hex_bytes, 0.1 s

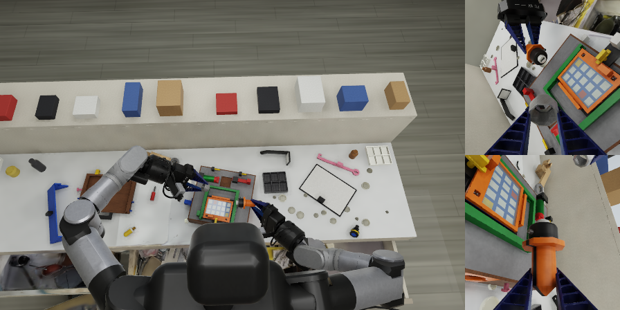R 85 1210 353, -70 31 65, 6 -87 49, 26. L -100 1139 397, 82 54 -18, -54 66 -52, 31. Camera 1341, 1 91 42, 100 -1 0

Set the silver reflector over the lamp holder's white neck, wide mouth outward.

85580787C79983D8CCFFF800800800800800800FFF
